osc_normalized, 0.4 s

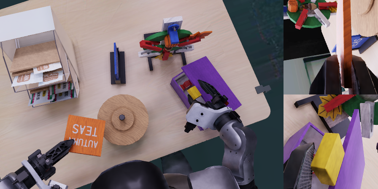R 210 -213 152, 87 18 -45, 46 -63 63, 45. L 185 116 187, 35 -87 -34, -14 32 -94, 5. Camera 93 -26 968, 19 -7 -98, -34 -94 0

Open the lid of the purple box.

[0.040, -0.184, 0.136, 0.407, 0.051, -0.112, -0.09, 0.000, 0.000, 0.000, 0.000, 0.000, 0.000, 1.00]
